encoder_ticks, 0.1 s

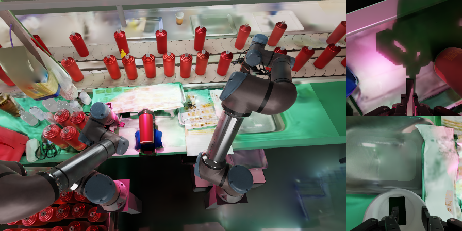R joints 61 -63 83 -98 -90 -31, 597 -485 131, -17 9 -98, -5 99 10, 40. L joints 62 -106 147 -144 -81 -6, 382 305 85, 28 3 -96, 34 93 13, 11. Camera -171 -8 1072, 52 -2 -86, -6 -100 -1
2743,1327,2992,929,1025,1694,40,2751,842,3715,412,1132,1984,11

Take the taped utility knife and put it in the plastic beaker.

2743,1327,2993,928,1025,1693,40,2759,816,3729,396,1120,1994,0
